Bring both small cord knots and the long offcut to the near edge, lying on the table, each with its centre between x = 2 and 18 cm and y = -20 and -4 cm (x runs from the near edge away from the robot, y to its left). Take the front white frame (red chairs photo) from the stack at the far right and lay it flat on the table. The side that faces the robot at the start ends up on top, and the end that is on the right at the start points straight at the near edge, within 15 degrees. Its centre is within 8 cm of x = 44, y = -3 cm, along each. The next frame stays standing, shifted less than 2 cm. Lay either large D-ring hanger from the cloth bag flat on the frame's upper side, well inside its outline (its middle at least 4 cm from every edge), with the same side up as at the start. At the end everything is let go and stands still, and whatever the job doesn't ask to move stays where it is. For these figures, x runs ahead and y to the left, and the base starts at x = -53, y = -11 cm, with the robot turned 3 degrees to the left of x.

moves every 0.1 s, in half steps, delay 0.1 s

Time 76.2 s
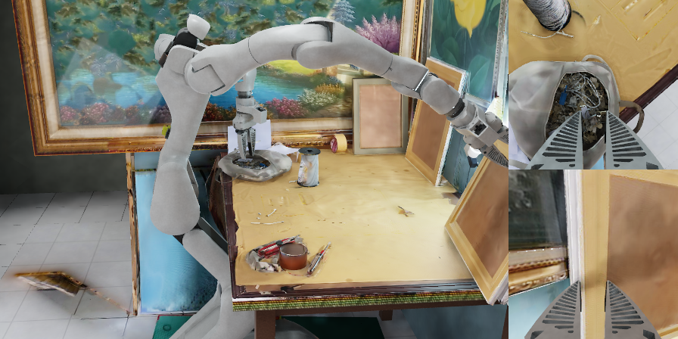C520 R680627612579560509439579504043e533550580 L494684788504600503436505423038e420566796 E500533

R426494500499500508500
R440498499501500506500
R438502499501502506500
R428504500501502506500
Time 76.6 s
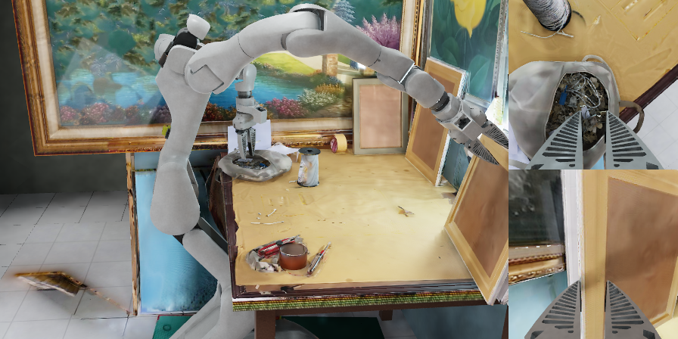C520 R668624613578562509438578503043e527544574 L494684788504600503436505423038e420566796 E500533

R434506498501502506500e465490468
R432508498501502508500e466496466
R422512499501502508500
R432512498501502508500
